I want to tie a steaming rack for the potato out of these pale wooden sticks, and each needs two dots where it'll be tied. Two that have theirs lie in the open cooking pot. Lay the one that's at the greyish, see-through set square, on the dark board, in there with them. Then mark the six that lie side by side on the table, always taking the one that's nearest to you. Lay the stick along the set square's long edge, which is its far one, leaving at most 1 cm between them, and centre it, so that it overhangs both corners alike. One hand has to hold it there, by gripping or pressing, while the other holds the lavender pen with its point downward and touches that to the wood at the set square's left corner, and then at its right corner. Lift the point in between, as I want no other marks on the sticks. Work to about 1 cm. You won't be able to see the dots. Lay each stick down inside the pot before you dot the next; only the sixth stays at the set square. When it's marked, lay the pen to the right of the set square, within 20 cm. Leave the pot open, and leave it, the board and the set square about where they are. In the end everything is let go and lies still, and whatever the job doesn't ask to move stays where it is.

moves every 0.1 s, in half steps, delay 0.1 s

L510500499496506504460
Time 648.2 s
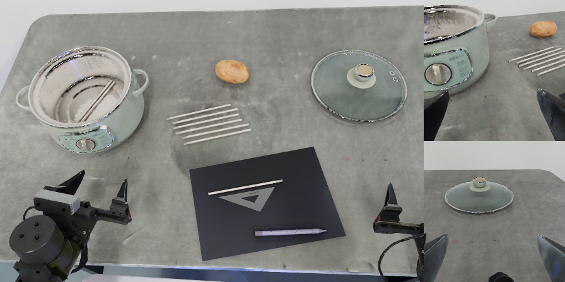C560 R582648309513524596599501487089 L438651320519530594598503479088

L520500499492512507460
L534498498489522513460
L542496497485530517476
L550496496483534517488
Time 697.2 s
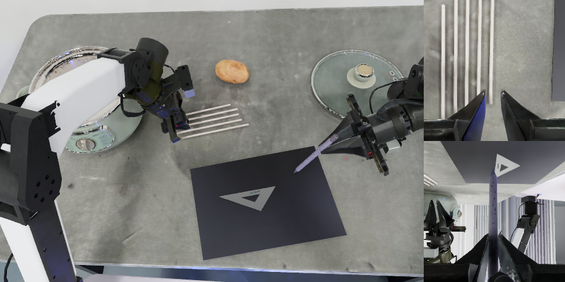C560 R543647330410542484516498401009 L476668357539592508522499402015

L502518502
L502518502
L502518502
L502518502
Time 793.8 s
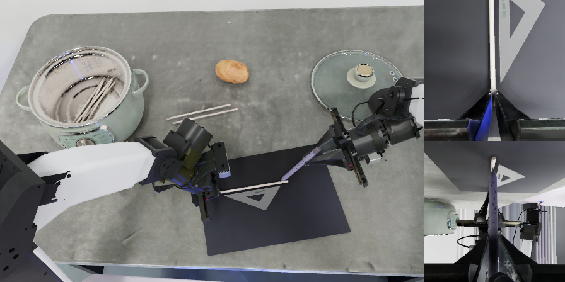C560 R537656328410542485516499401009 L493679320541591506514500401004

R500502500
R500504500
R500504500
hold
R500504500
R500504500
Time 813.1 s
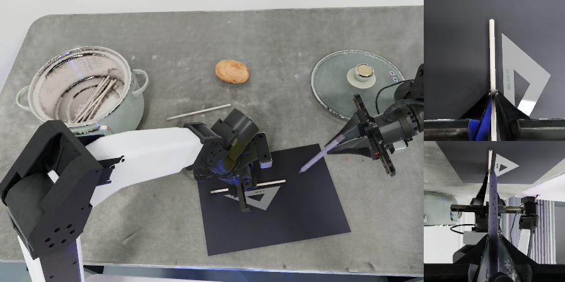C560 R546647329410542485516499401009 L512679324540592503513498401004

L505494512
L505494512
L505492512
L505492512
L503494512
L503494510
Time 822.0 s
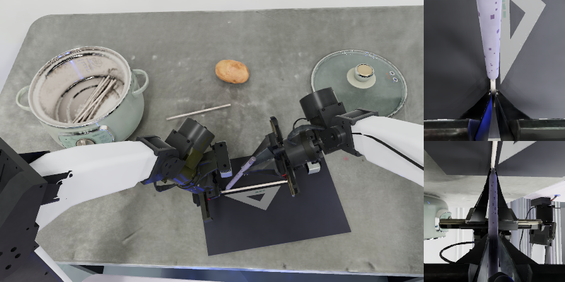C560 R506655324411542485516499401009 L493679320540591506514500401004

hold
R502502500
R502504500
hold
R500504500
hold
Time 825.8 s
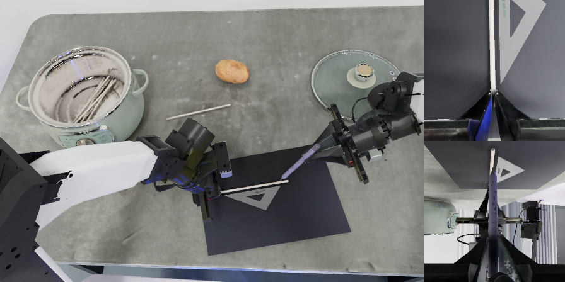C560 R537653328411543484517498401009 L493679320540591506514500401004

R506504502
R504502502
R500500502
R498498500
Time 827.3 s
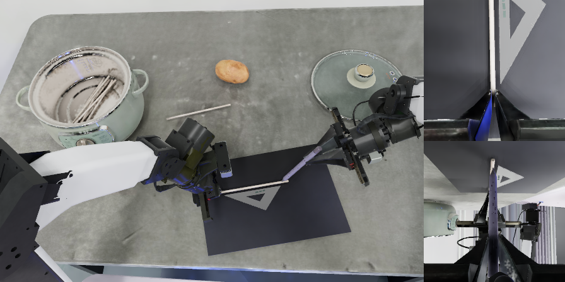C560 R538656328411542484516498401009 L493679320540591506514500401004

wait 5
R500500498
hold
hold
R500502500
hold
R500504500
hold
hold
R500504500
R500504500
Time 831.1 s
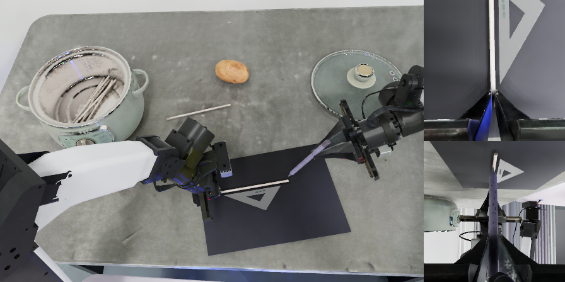C560 R543650330411543485516500401009 L493677320540591506515500401004

R524480496 L468448500498494500497
R510488495 L454444505498492502497
R504490496 L450448508498492502497
R500490498 L448450508498492502497
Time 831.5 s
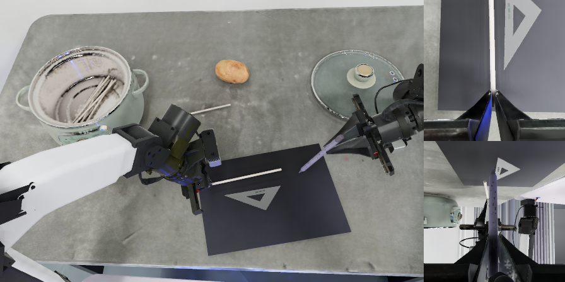C560 R546648330411543485517499401009 L486667322541591508520500402004

R500490498 L447450512498486502497
R500492498 L445450514498480502497
R500492498 L445452516498476504497
R500492500 L443456518498476504497
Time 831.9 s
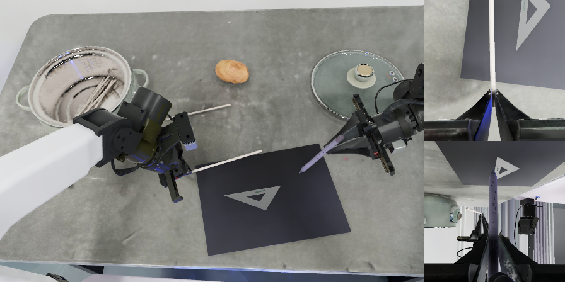C560 R546648330411543484517499401009 L476657325539591513531500405004

R500494500 L439458520498476504497
R498496500 L437456521496478504497
L461472513498486502497
L459478513498488502497
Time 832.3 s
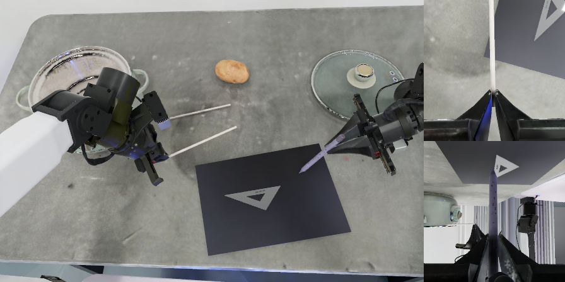C560 R546647330411542484516498401009 L466649329537591517544500410004

L445474520498484502497
L436466527498480502497
L463480515498490502497
L461486515498488502497
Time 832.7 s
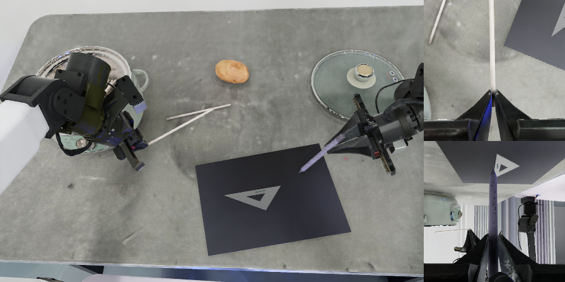C560 R546647330410542485516499401009 L457644333534592521554499416004

L446484524498482502497
L440480528500478502497
L440484528498478502497
L436488531498474502497
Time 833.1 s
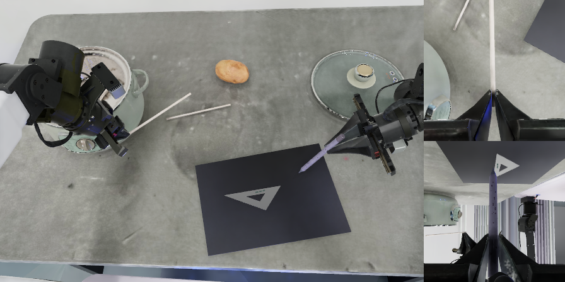C560 R546647330410542485516499401009 L445640339530592525566499425004

L438490531498474502497
L438492533498474502497
L432496535498474502497
L430498535498472504497
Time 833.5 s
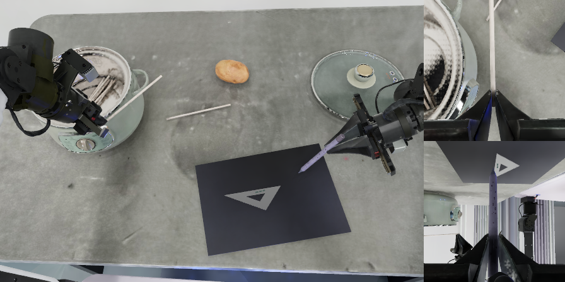C560 R546647330410542485516499401009 L434638345526592529576499436004

L432500535496470504497
L432500537496468502497
L442502528498474502497
L444504528498470504497
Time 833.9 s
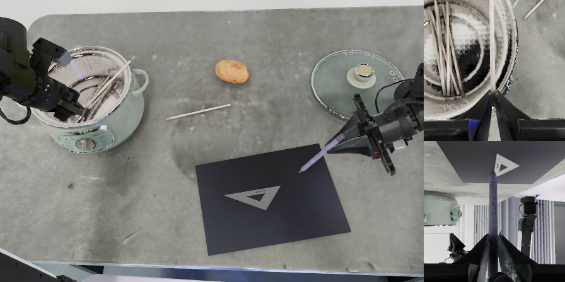C560 R546647330410542485516499401009 L422639352519593532587499451004

L440504534498464504497
L436520537487474509497
L438534533475488512497
L461532513477496510497
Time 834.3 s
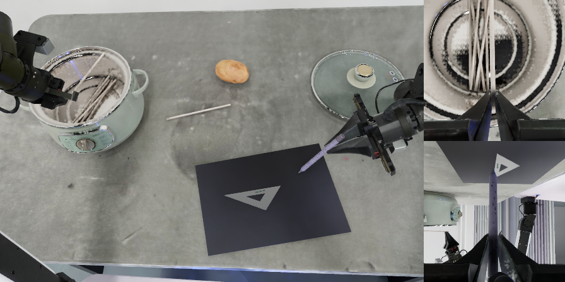C560 R546647330410542485516499401009 L412641360511595528594500465004

L482542497477500510497
L494546494477502510497
L496554494475502510497
L496536494482500507497
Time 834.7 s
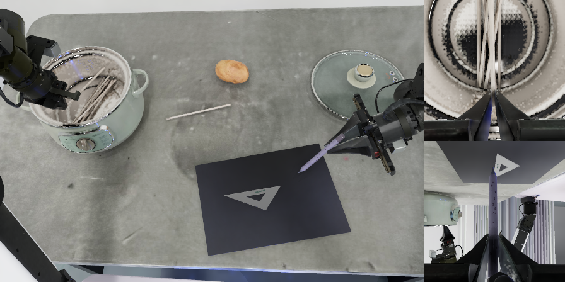C560 R546647330410542485516499401009 L410650360507599514593499464004

L496526496488498507497
L496524496490498507497
L496526496490500507497
L496524496490500505497
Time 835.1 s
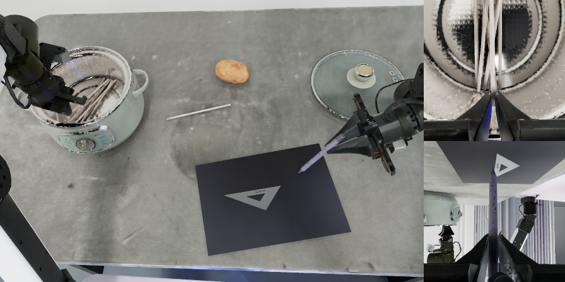C560 R546647330410542485516499401009 L410654360504600508593499464004

L496522496492500505497
L496520496492498505497
L496522496490498505497
L496524496490500505497
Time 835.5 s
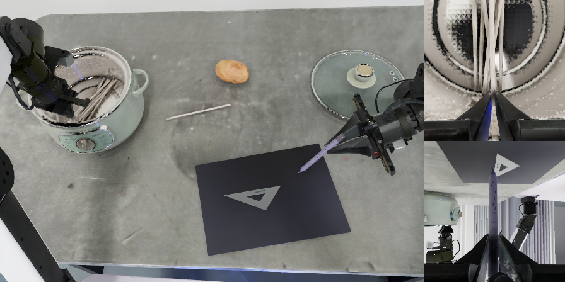C560 R546647330410542485516499401009 L410657360503600505594499465004

L496518494492500505497
L498510494494500504497
L498508496496500504497
L498508496
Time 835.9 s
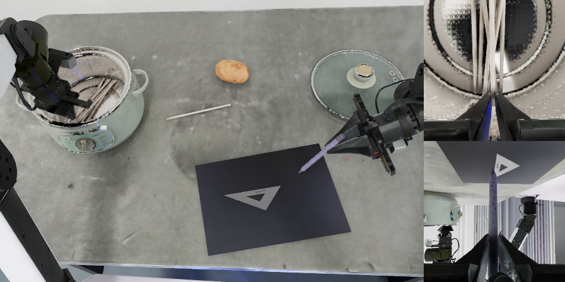C560 R546647330410542485516499401009 L410658360502600504593499465004

L496508494
L496508494
L498506496
L498504496
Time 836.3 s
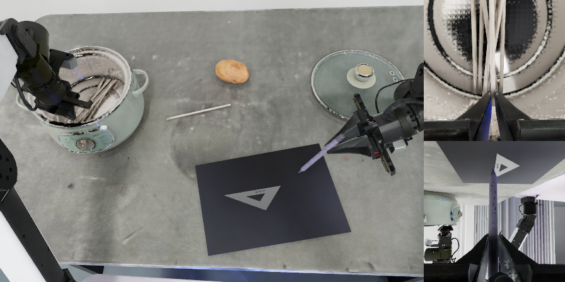C560 R546647330410542485516499401009 L410659360502600503593499464004

L498502496
hold
hold
L498500498498500500514
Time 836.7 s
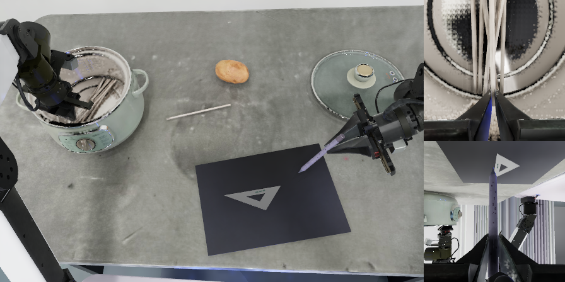C560 R546647330410542485516499401009 L410659360501600503593500464004

L498500498498500500512
L500498502500500500508
L502496506
L502496504
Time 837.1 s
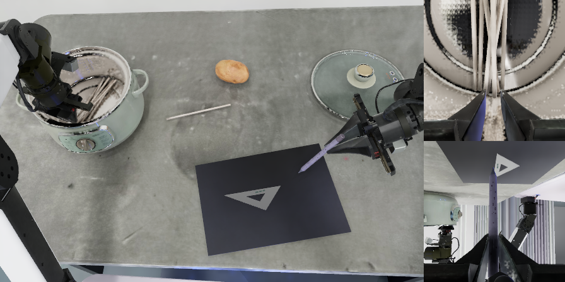C560 R546647330410542485516499401009 L409660359500600501594500465015

L502498504
L502468504510500495500
L502440504518500493500
L504412502527502488500
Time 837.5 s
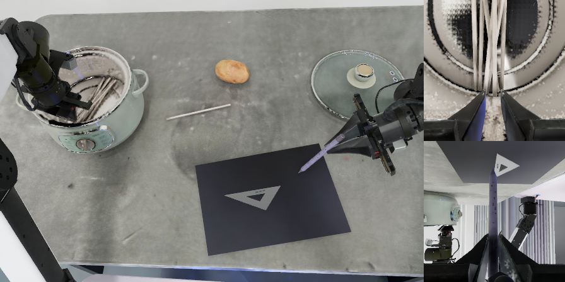C560 R546647330410542485516499401009 L409655359502600506594500466015

L508404497531508486500
L536432501527512486500
L561462510521514488500
L565484513515514491500
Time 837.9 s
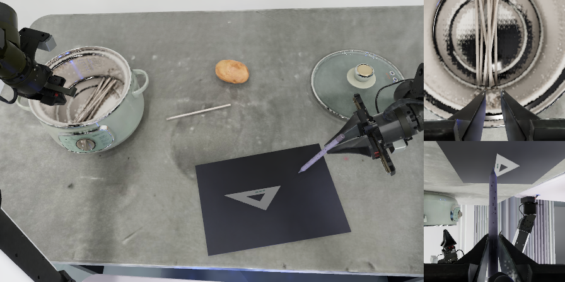C560 R546647330410542485516499401009 L415641360511597523592499460015

L565488515512522493500
L568492519508530495500
L557496516504526496500
L557502514502524498500
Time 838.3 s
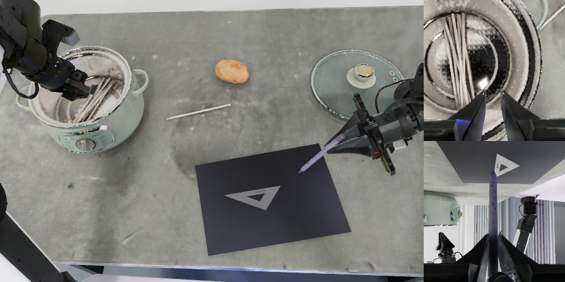C560 R546647330410542485516499401009 L427639363518595526585499447015

L563504515502526498500
L577502516504530496500
L549502511502520498500
L547502513502518498500
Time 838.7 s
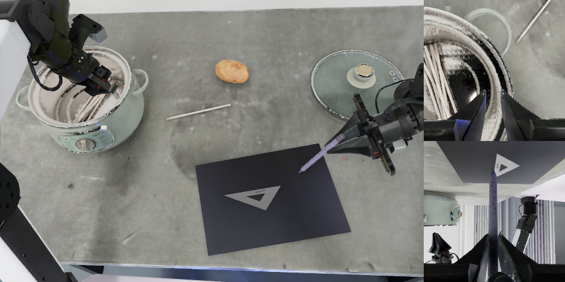C560 R546647330410542485516499401009 L439640365523594524576498435015

L559504516502522498500
L577508516502528496500
L555506510502520496500
L551508510502520498500
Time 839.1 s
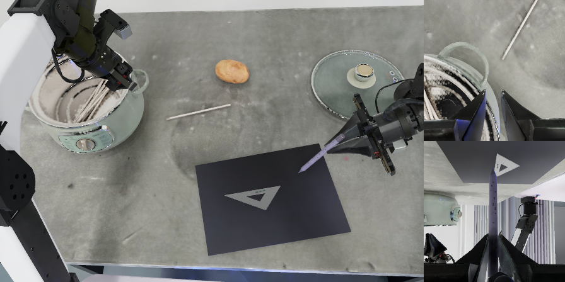C560 R546647330410542485516499401009 L451641369528594522566498425015

L561510518502526498500
L573514517502530496500
L571520513502528496500
L569522513502526498500
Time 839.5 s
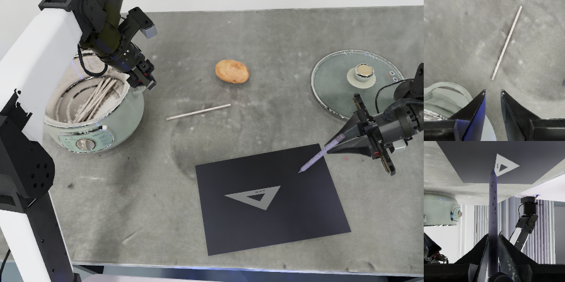C560 R546647330410542485516499401009 L463644372532593518553498415015

L567524515502526498500
L563536511502524496500
L557546510500520496500
L559552514502520496500
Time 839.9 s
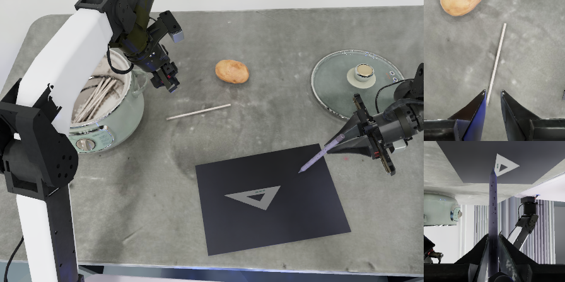C560 R546647330410542485516499401009 L474649374535592514542498409015

L543536511502516498500
L535540510504516498500
L533548510504518496500
L535558508502520496500
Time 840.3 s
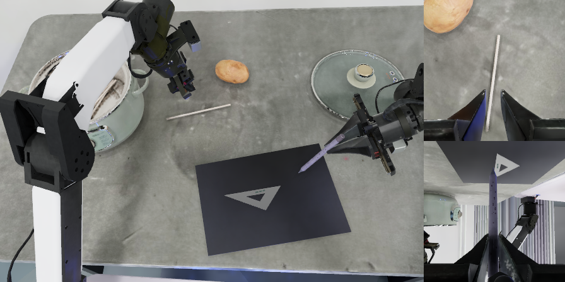C560 R546647330410542485516499401009 L481658377538592512533499406015

L530552504500518496500
L518526503502512498500
L512522503502508498500
L508524501502506498500
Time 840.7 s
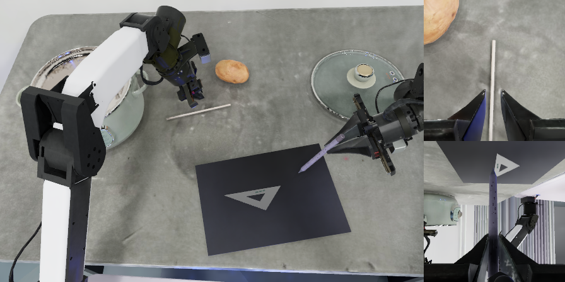C560 R546647330410542485516499401009 L484664377539592510526499403015

L508532499500506498500
L508528499
L508522499
L506520498
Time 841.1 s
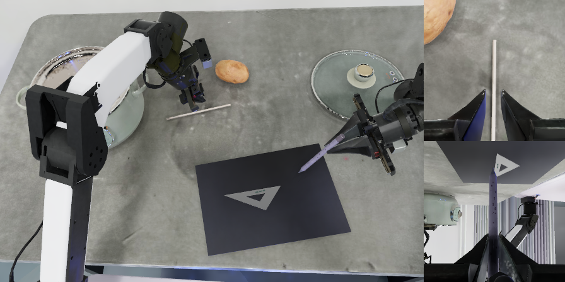C560 R546647330410542485516499401009 L485669377539591509525499403015

L506520498500506498500
L508522499500506498500
L506518500
L506512498
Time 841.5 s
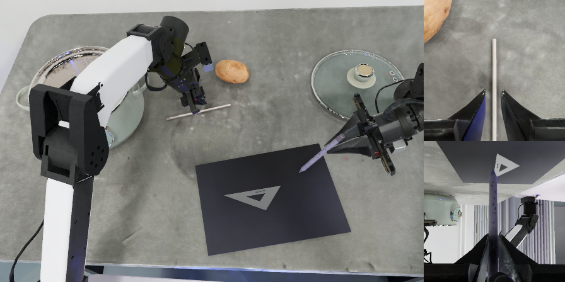C560 R546647330410542485516499401009 L485672378540591509523500403015

L506508498
L504506498
L504506496
L504506496
L504506496
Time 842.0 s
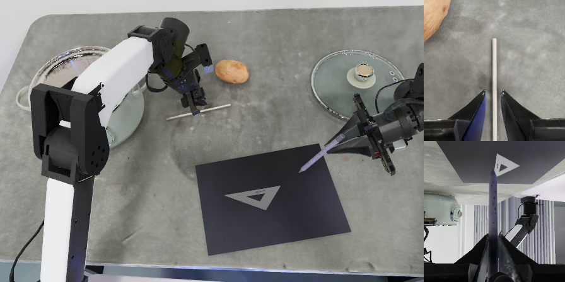C560 R546647330410542485516499401009 L485672377540591509523499403015

L504504498
L502502498
hold
hold
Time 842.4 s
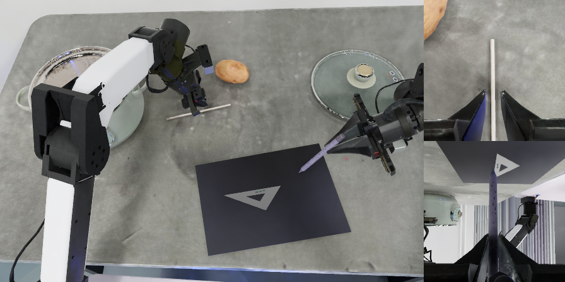C560 R546647330410542485516499401009 L485673377540591508522499402015

hold
L504512502
L506522502
L506526502
L506518502
L504514504
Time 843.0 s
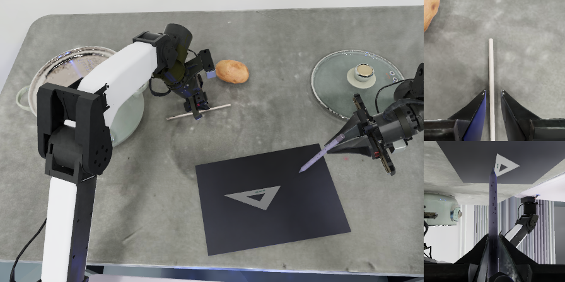C560 R546647330410542485516499401009 L487677377540591508521499402015

L502514502
L500516500
L500514502
L500512502
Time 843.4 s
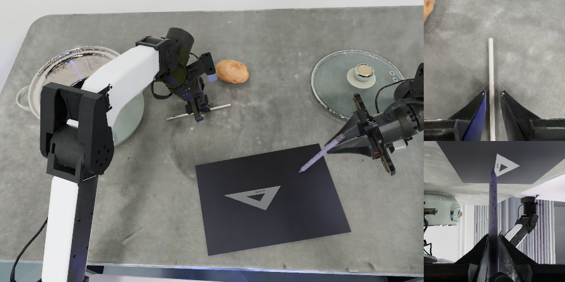C560 R546647330410542485516499401009 L487679377541591508521499402015

L500508502
hold
hold
hold
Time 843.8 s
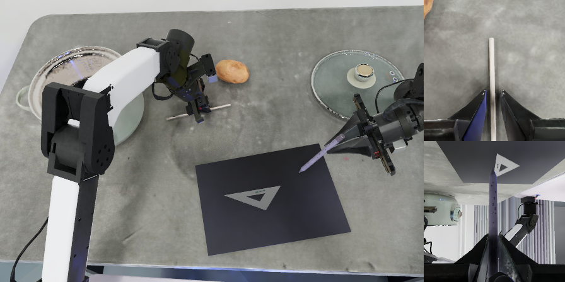C560 R546647330410542485516499401009 L487680377541591508521499402015

L498502500500498500485
L498502500500498500485
L498502496
L498502496
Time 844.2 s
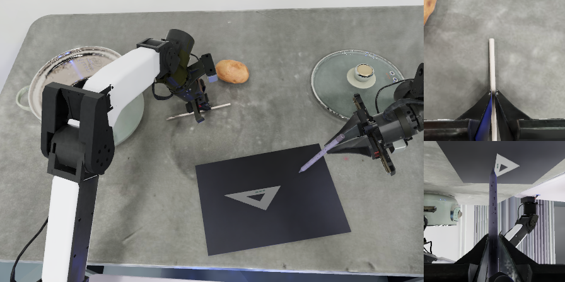C560 R546647330410542485516499401009 L487680378541591509522500402004

L498502496
L498494496
L498486496
L509470481
L518456471
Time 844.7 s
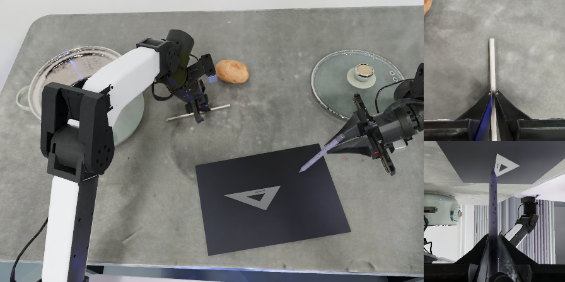C560 R546647330410542485516499401009 L487679375540591507522497403004

L535458457
L540470449504502500497
L540480449
L538482449506502498497
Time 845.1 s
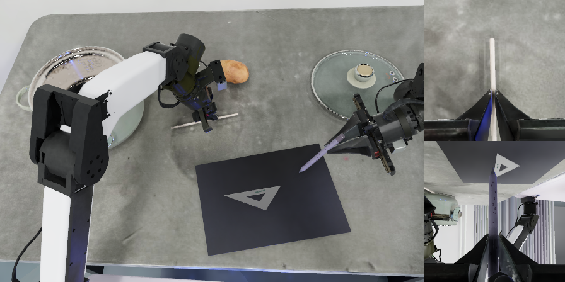C560 R546647330410542485516499401009 L494675364539592505520496402004

L539482451508502497497
L541484453508502497497
L543484453506502498497
L541486451506502498497
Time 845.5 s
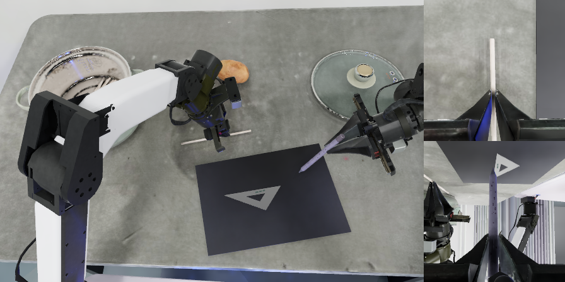C560 R546647330410542485516499401009 L501674351539592504518497402004

L541486451506502498497
L543486451506502496497
L543486451506502496497
L543486453508502495497
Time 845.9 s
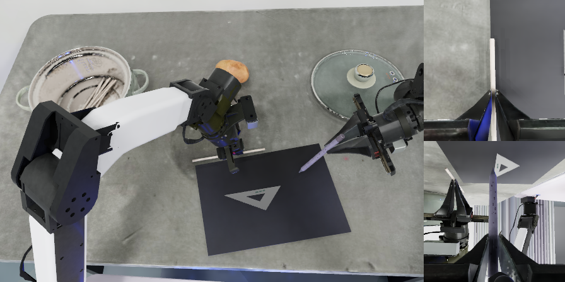C560 R546647330410542485516499401009 L508674339539592503515497401004

L541490455508502497497
L535492463506500498497
L530492472506498496497
L523490484506496496497
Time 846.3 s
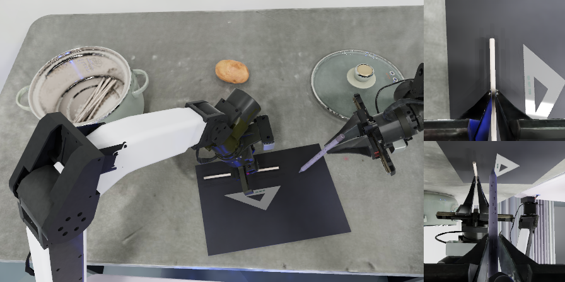C560 R546647330410542485516499401009 L514675329539592502513497401004

L521494490506498496497
L518498495506498496497
L516498497506498496497
L514496501506498496497
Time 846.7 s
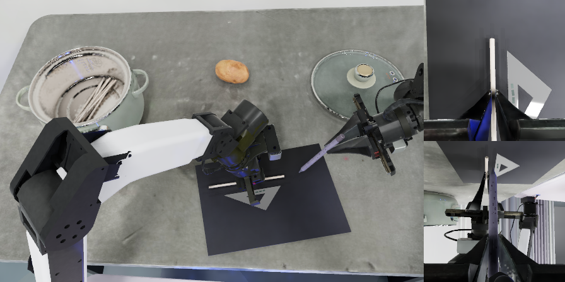C560 R546647330410542485516499401009 L516677325539592503514497401004

L511496507506500496497
L509500509506500496497
L507502510506500496497
L507502510
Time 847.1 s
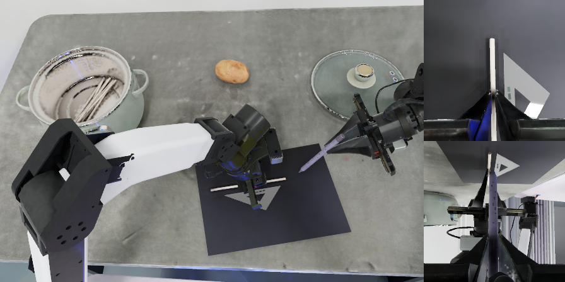C560 R546647330410542485516499401009 L516678324539592503514498401004

L509498511506500498497
L509496511
L507496512
L507496510
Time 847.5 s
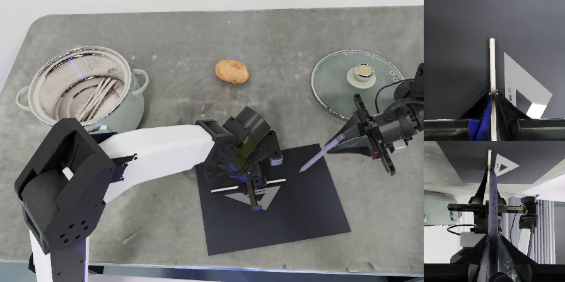C560 R546647330410542485516499401009 L517679325540592504514498401004

L505494510
L505496510
L505496508
L505494508
